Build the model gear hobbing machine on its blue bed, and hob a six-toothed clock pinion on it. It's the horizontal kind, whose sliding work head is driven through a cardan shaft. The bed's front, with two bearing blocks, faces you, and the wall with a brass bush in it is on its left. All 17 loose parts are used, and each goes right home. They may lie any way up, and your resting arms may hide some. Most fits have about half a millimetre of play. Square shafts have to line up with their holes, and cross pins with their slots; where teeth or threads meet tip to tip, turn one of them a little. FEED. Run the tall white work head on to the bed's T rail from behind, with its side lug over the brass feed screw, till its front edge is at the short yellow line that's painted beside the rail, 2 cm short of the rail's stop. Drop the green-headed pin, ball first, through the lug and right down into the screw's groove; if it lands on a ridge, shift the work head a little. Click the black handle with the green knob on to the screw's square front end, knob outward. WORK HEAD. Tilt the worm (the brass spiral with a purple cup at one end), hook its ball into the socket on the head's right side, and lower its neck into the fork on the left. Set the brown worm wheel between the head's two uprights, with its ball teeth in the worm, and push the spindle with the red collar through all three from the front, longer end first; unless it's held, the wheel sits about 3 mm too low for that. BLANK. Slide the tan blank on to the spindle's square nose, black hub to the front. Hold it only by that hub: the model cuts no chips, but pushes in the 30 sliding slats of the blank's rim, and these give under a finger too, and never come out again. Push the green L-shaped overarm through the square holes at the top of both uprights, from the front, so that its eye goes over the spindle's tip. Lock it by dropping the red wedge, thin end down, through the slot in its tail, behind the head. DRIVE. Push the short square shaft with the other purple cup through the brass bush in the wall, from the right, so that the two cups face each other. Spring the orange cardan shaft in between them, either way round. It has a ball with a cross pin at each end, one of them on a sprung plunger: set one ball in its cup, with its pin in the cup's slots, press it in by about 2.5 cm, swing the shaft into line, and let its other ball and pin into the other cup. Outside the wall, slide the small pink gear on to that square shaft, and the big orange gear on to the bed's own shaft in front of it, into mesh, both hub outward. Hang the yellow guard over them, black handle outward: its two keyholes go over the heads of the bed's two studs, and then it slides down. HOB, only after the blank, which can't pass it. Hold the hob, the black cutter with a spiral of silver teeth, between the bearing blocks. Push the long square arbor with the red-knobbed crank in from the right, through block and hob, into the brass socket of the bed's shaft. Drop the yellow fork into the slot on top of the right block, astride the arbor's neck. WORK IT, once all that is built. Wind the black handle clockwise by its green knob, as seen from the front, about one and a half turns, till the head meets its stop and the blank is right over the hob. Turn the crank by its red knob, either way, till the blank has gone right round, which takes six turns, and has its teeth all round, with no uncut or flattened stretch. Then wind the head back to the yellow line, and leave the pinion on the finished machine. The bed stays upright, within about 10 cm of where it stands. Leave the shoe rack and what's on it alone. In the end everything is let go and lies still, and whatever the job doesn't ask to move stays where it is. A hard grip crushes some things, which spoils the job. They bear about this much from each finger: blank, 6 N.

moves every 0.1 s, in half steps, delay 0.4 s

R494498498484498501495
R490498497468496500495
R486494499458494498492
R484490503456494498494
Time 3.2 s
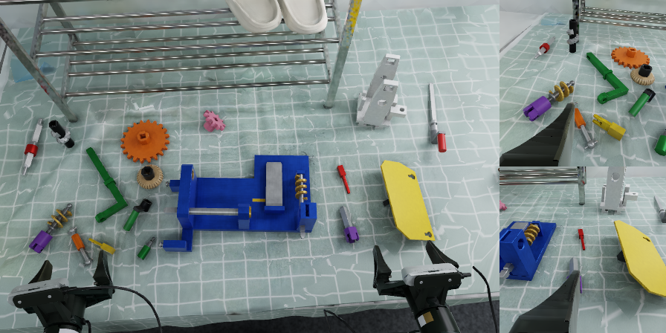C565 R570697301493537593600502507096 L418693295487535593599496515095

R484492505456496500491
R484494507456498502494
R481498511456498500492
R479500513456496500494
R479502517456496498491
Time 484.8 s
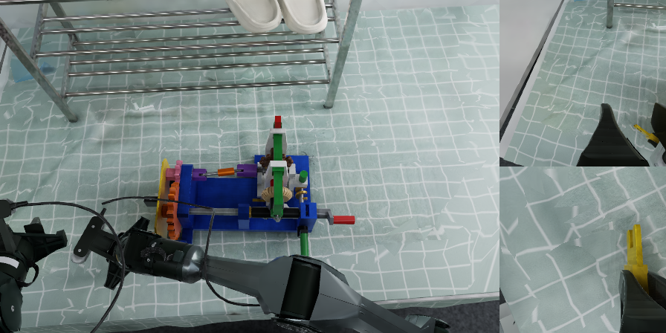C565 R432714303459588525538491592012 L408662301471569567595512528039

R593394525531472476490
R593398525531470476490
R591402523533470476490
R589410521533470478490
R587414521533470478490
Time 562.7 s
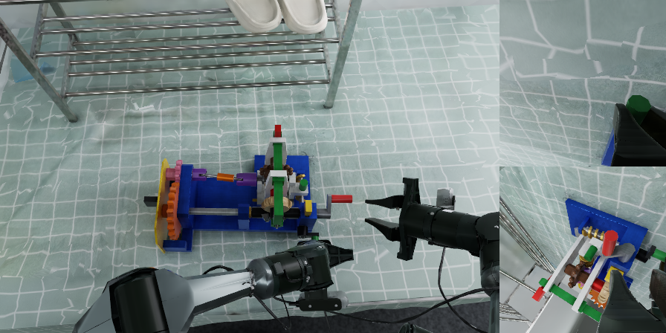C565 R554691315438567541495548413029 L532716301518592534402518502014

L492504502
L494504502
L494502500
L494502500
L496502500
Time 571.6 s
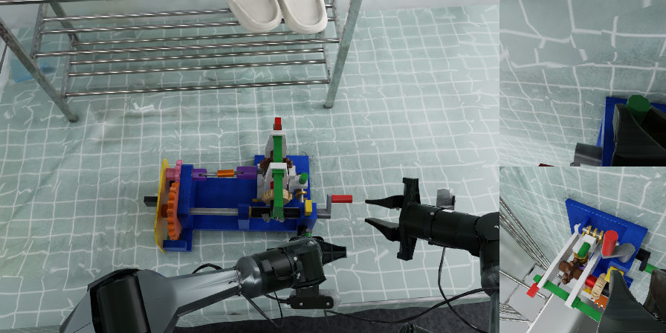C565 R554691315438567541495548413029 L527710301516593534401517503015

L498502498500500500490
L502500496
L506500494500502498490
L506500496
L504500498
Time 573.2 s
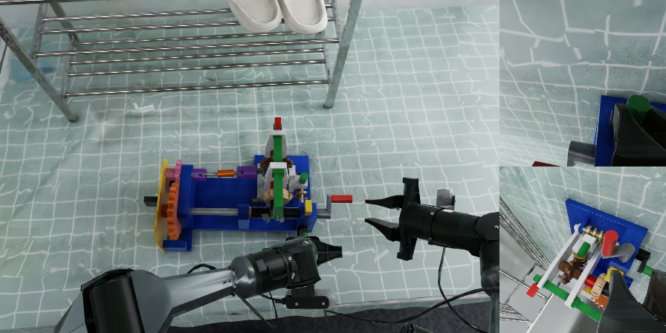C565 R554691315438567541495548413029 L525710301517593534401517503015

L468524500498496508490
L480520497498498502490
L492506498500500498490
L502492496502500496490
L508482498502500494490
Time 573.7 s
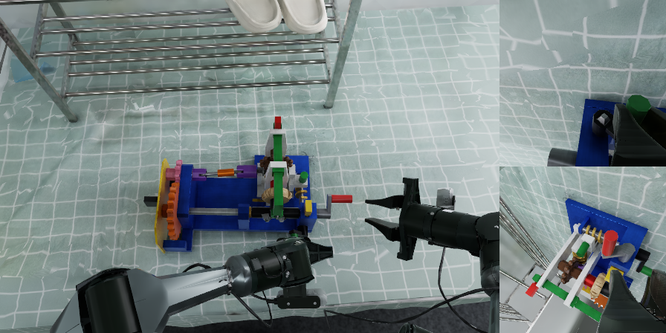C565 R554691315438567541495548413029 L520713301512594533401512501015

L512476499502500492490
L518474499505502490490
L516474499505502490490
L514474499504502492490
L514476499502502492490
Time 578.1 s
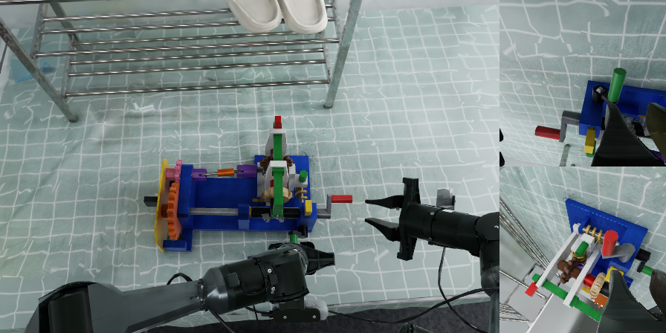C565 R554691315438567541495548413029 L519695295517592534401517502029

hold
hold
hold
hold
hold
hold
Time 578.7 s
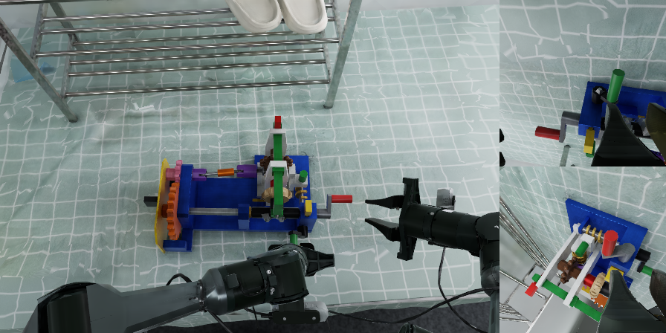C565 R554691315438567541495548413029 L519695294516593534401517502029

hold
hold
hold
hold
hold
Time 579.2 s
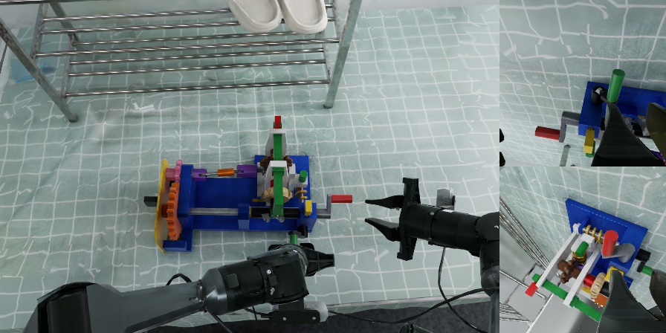C565 R554691315438567541495548413029 L519695294516593534401517502029

hold
hold
hold
hold
hold
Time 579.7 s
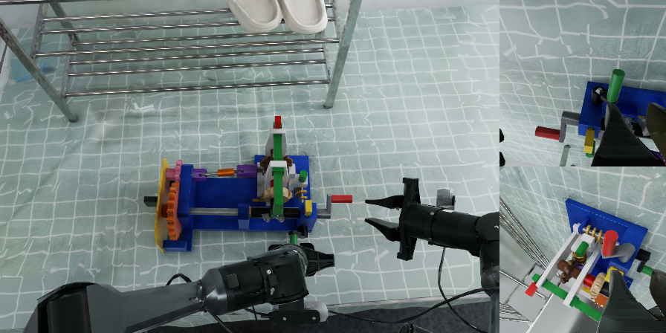C565 R554691315438567541495548413029 L519695294516593534401517502029

done
